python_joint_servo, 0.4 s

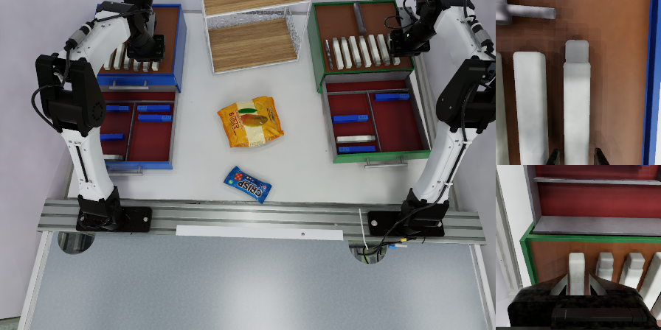R joints -2 126 114 -60 -2 -7, 503 -411 122, 30 3 -95, -9 100 0, 26. L joints -10 121 104 -55 -2 -9, 476 322 122, 31 -1 -95, -2 -100 1, 25. Camera -162 28 898, 35 1 -94, 1 -100 0
right.servo_j([-0.038, 2.204, 1.996, -1.049, -0.038, -0.118])
right.gripper.move(0.026)
left.servo_j([-0.173, 2.110, 1.818, -0.961, -0.032, -0.156])
left.gripper.move(0.025)

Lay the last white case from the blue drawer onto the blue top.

right.servo_j([-0.042, 2.221, 2.202, -1.238, -0.043, -0.128])
right.gripper.move(0.031)
left.servo_j([-0.171, 2.112, 1.994, -1.144, -0.034, -0.166])
left.gripper.move(0.031)
